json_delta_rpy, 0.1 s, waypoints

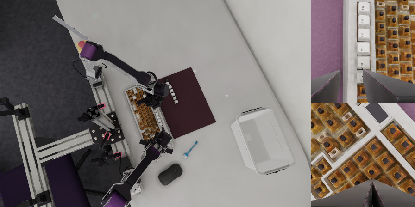R 188 -161 34, 17 21 -96, 77 -64 0, 0. L 255 22 70, 11 -36 -93, -99 -1 -11, 24. Camera 149 -227 1201, 9 22 -97, 93 -36 0

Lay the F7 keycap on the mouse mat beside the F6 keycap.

{"right": {"position": {"x": -0.8, "y": -0.5, "z": -2.8}, "rotation": {"roll": -0.6, "pitch": 0.2, "yaw": 0.0}}, "left": {"position": {"x": -14.5, "y": 4.6, "z": -11.5}, "rotation": {"roll": 0.8, "pitch": 0.9, "yaw": -0.4}}}
